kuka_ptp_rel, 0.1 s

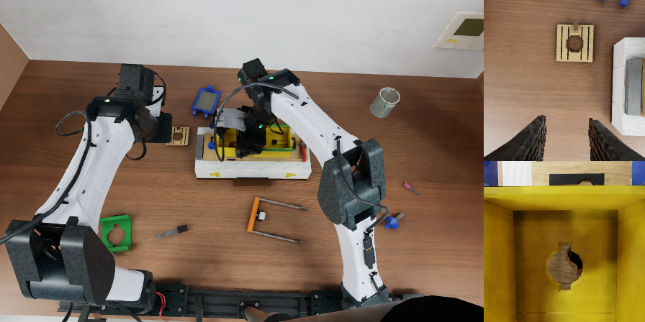R joints 30 128 116 -68 -18 -60, 385 34 124, -2 35 -94, 100 2 -1, 73. L joints -3 88 77 -53 -2 -4, 367 237 189, 42 1 -91, 2 -100 0, 28. Camera -32 33 836, 45 0 -89, 3 -100 2

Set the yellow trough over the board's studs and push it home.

R: PTP_REL {A1 0.05, A2 -0.11, A3 -0.67, A4 0.66, A5 0.01, A6 0.06}
R: GRIP(62.1)
L: GRIP(27.4)
